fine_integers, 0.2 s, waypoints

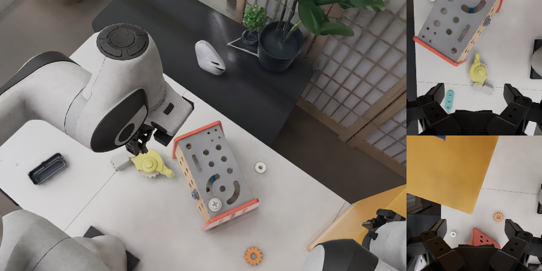R 329 -231 354, 8 0 -100, -100 -2 -8, 85. L 322 231 306, -3 -2 -100, -100 0 3, 85. Camera 160 0 1019, 28 18 -94, 54 -84 0
32877,-23099,35358,-21982,21618,-911,8496,32196,23132,30609,21934,-22006,-74,8496

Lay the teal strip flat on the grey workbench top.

32877,-23099,35358,-21982,21618,-911,8496,32809,24253,29923,21934,-22006,-74,8496
